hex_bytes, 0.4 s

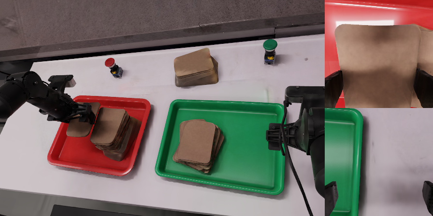R 124 586 232, 7 93 35, 98 0 -19, 99. L -454 598 379, 2 99 11, 98 0 -19, 84. Camera 716, -27 82 51, 95 31 0

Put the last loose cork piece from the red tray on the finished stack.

8008008008008008000037ACDB07DF7DD7FF88C3A0
